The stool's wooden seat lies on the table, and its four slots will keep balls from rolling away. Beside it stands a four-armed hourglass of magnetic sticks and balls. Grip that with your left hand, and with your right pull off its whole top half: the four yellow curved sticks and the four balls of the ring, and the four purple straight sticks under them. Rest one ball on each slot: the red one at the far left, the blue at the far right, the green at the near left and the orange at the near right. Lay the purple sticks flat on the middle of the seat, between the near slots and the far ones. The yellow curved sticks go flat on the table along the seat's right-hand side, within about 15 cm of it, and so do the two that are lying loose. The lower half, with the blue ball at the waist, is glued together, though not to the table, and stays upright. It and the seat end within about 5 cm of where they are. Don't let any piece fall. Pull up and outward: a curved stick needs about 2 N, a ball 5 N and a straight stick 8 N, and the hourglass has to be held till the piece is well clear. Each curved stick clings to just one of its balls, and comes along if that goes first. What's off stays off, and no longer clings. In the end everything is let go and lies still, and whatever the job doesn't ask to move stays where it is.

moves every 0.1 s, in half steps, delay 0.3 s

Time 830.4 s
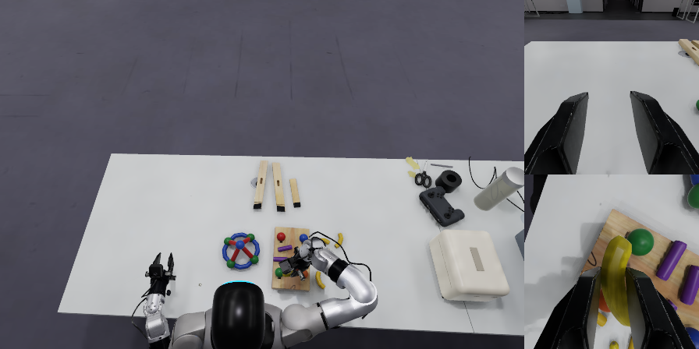C557 R523764325469594485463503593017e562707295 L415757341499517599600499501033e432754251

R579524506499508499490
R581530504499510499490
R579532506499510499490
R576536506499510499490
R575538507500510497490
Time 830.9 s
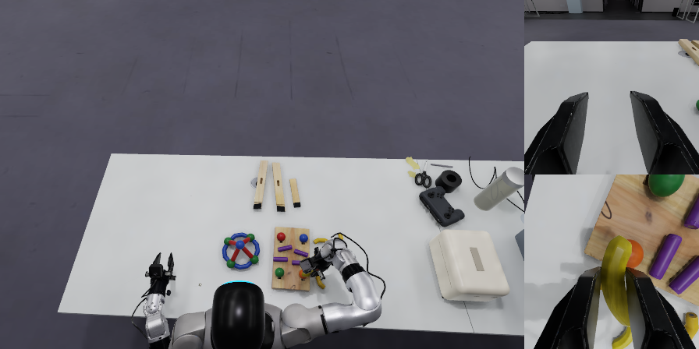C557 R540768326469594485467505594017e563707291 L415757341499517599600499501033e432754251

R569538507500510497490
R562536505500510497490
R541522503500508497490
R532518503500508497490e501524504
R528522501499508499490e501526504
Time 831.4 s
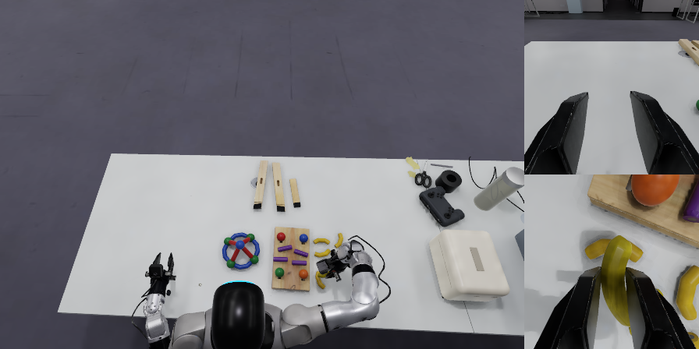C557 R553777327469594485472507596017e564712294 L415757341499517599600499501033e432754251

R522514506
R518508511504504499490
R517514503
R511512500
R511510500
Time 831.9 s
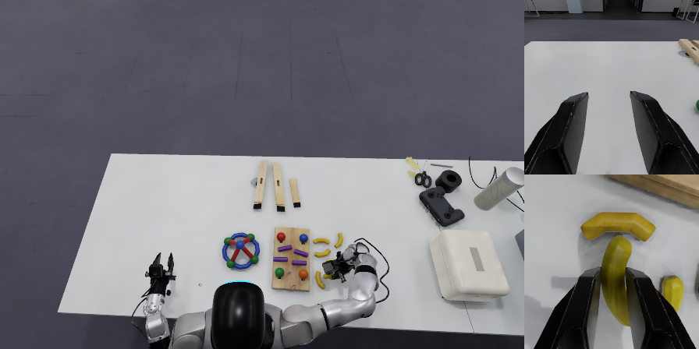C557 R558782328469594485475507596017e563717296 L415757341499517599600499501033e432754251

R511510498
R511510498
R509510497
R509512497
R510510496
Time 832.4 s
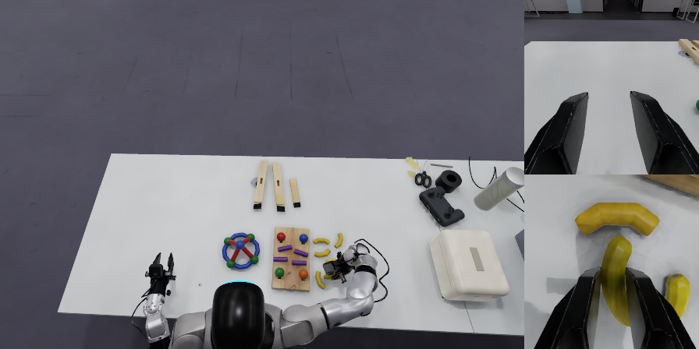C557 R558785328469594485474507596017e563719297 L415757341499517599600499501033e432754251

R510510496
R510512496
R509510495
R512506495
R512502495
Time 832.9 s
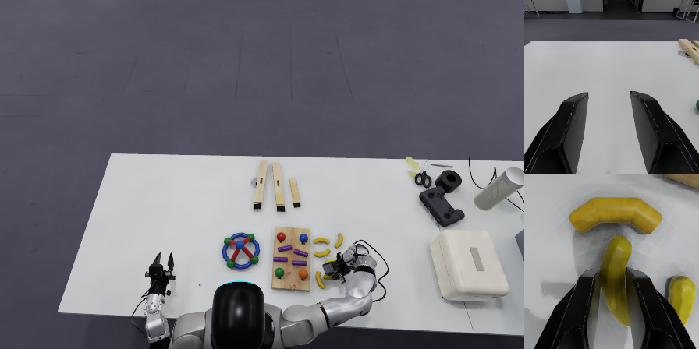C557 R558787328469594485474507596017e562721298 L415757341499517599600499501033e432754251

R512500495
R509500495
R509500495
R507500496
R504500499
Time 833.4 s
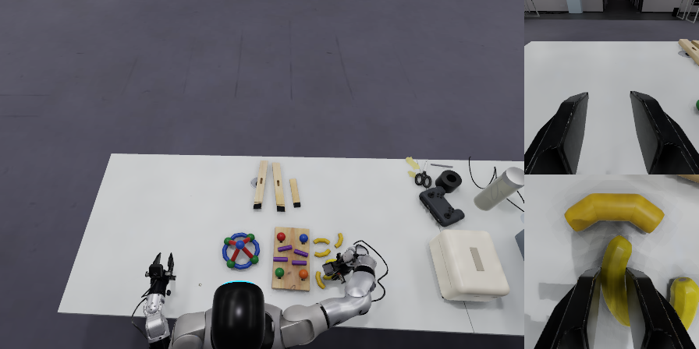C557 R558788328469594485475507597017e562722298 L415757341499517599600499501033e432754251

hold
hold
hold
R500500500500502500514
R500500500500502500513
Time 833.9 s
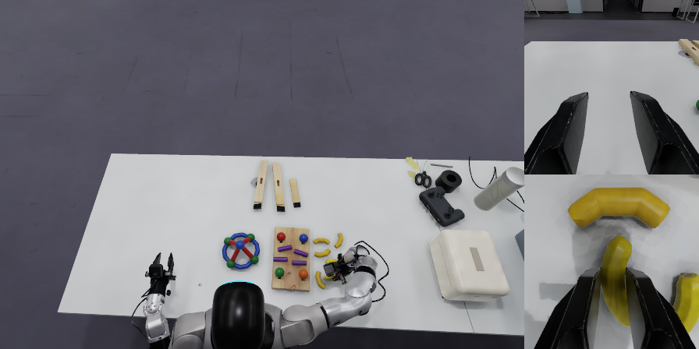C557 R559788328470594485476507597017e562721297 L415757341499517599600499501033e432754251

R503478500502498496511
R506456503504494496500
R511422506510490490500
R511404506512486489500
R510404507512486489500
R504420507510486490500
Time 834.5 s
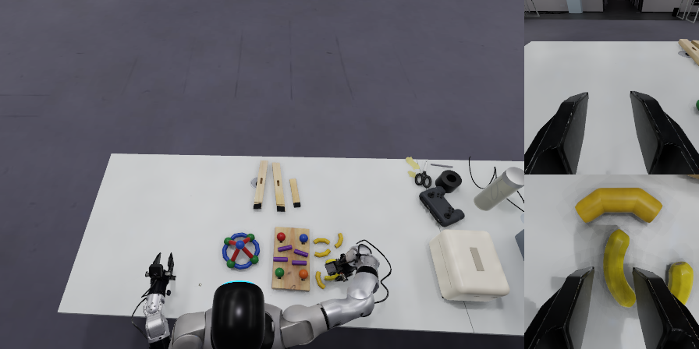C557 R561781328473595488475505597029e563716295 L415757341499517599600499501033e432754251

R498454507506490495500
R497478506504496499500
R494496505
R496496507
R497496506
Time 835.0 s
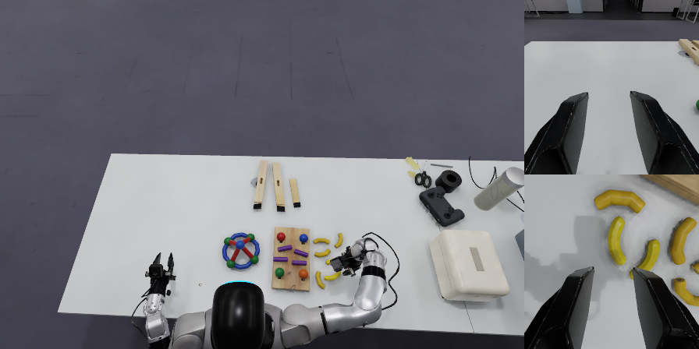C557 R563766329480598492469502595029e564708290 L415757341499517599600499501033e432754251

R497496506
R497498503
hold
hold
hold
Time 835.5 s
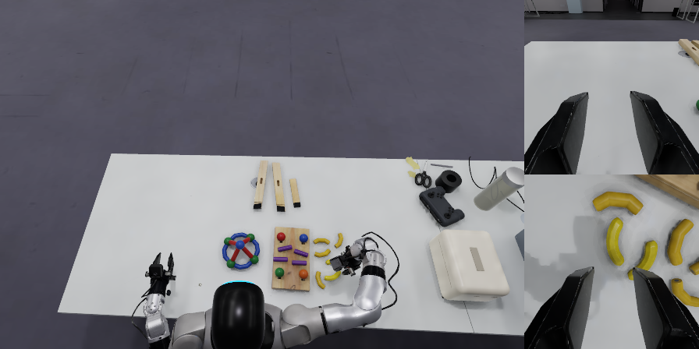C557 R563766329480598492468501595029e564708290 L415757341499517599600499501033e432754251

hold
hold
hold
hold
hold
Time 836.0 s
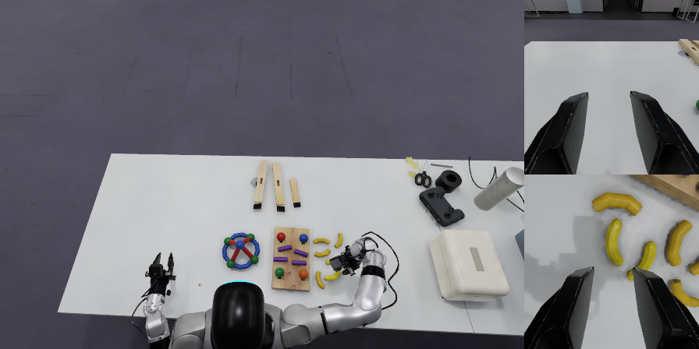C557 R563766329480598492468501595029e564708290 L415757341499517599600499501033e432754251

hold
hold
hold
hold
hold
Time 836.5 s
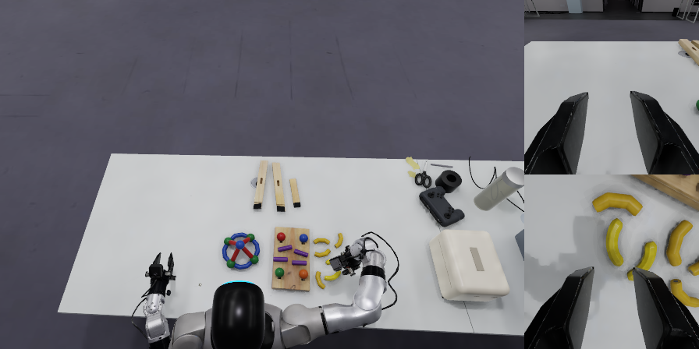C557 R563766329480598492468501595029e564708290 L415757341499517599600499501033e432754251

hold
hold
hold
hold
hold
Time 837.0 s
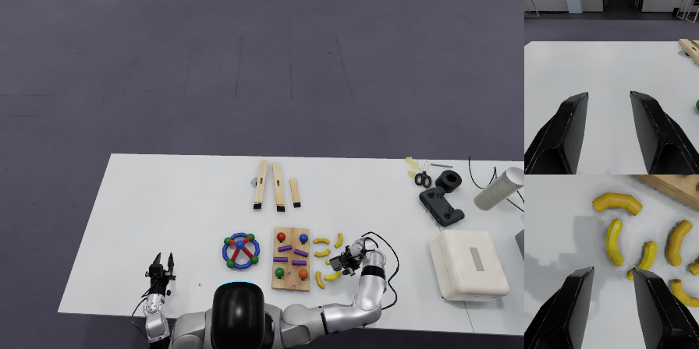C557 R563766329480598492468501595029e564708290 L415757341499517599600499501033e432754251

done
